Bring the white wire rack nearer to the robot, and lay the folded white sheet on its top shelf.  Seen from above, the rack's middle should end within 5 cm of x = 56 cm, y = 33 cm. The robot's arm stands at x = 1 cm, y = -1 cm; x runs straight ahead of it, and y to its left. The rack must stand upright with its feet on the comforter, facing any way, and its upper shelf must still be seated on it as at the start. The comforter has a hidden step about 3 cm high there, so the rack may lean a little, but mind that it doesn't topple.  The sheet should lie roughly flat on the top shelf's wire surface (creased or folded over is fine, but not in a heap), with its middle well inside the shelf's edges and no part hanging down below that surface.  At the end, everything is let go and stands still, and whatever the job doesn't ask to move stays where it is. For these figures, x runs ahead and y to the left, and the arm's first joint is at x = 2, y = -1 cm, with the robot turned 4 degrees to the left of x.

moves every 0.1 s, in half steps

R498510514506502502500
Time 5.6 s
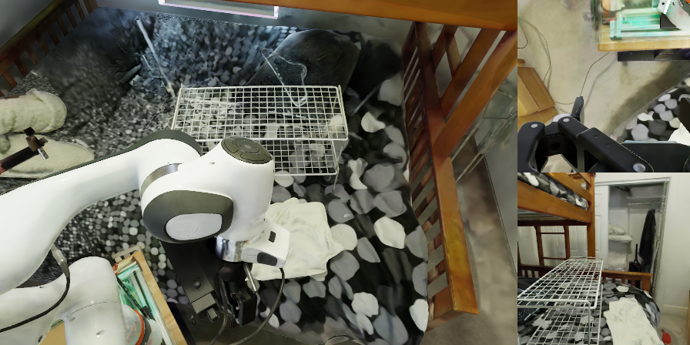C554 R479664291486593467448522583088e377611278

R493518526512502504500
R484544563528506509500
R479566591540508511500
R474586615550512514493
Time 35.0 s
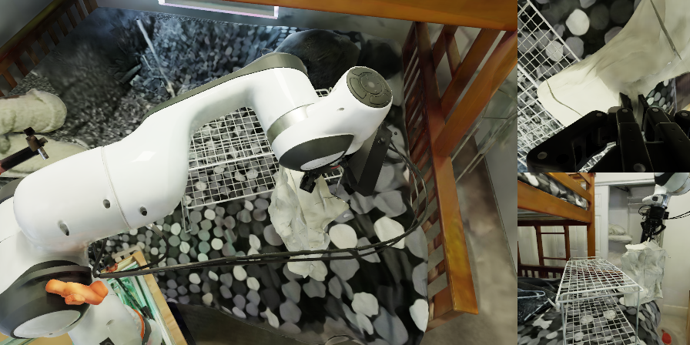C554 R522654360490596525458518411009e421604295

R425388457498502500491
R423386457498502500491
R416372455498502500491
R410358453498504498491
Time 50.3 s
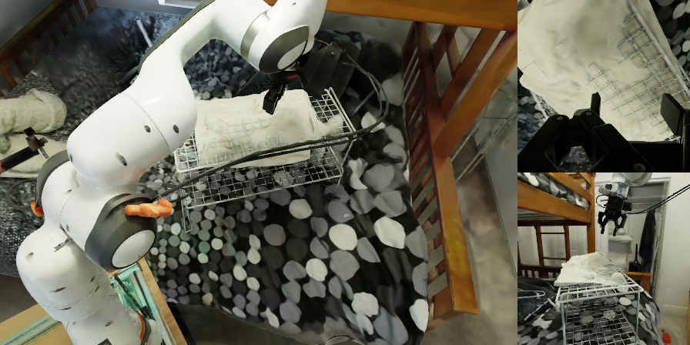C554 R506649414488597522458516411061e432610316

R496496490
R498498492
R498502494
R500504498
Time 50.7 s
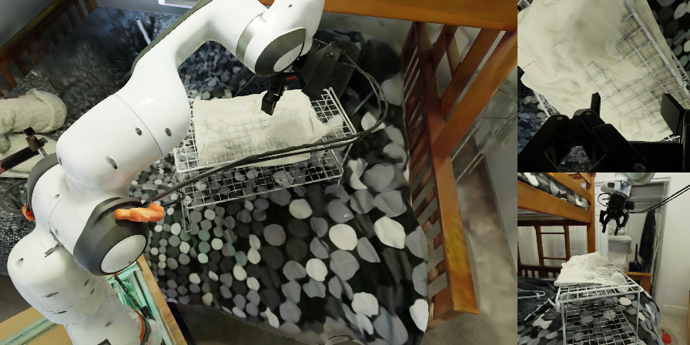C554 R505648413489597524457517411061e430609314

R502506502
R504504504
R504502504
R504498504
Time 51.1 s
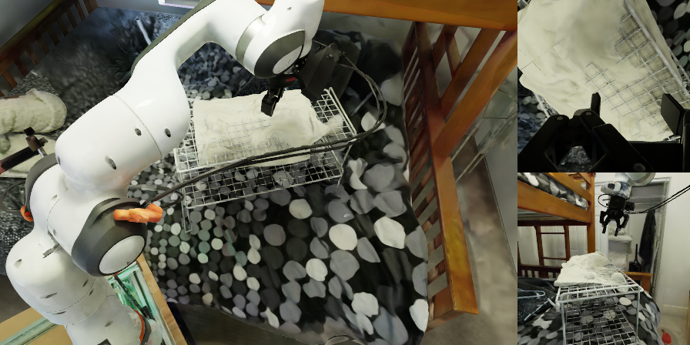C554 R505648413489597524457517411061e430609314

R504498504
R504498504
R504498504
R504498504
R504498504
R504498504
R504498504
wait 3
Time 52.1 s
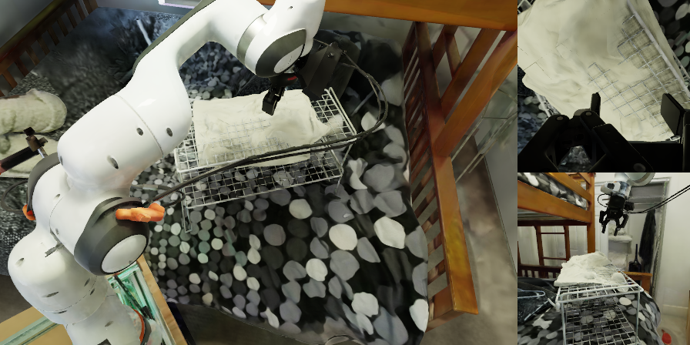C554 R506648413490596524457518411061e430609314

hold
R496500498
R496500496
R496500496
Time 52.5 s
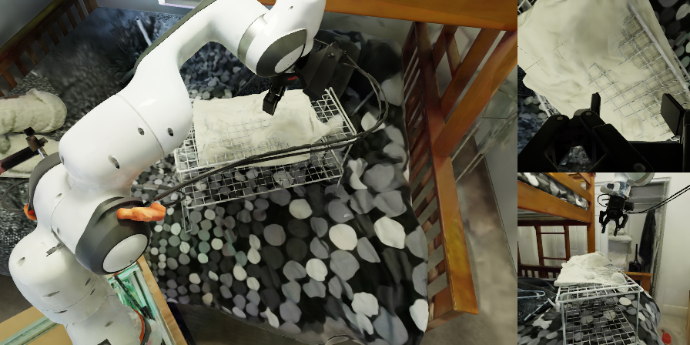C554 R506648414490596524457518411061e431609314

done
